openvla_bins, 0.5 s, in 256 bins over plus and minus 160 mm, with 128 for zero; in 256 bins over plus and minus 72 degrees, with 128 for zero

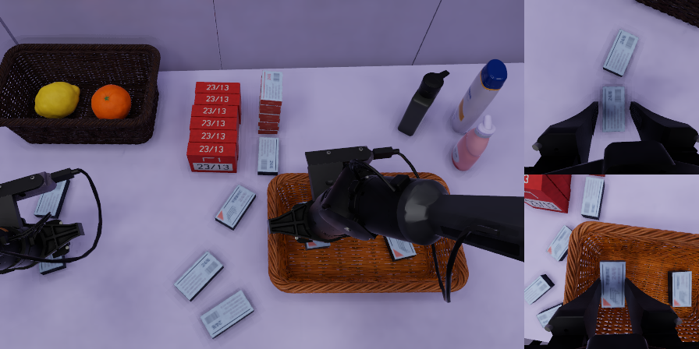R 82 77 657, -10 22 97, 99 -11 13, 35. L -354 115 683, -9 15 99, 95 -29 13, 54. Camera 685, 0 -47 -88

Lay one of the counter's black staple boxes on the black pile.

91 37 129 132 131 140 84 128 131 133 127 127 129 111
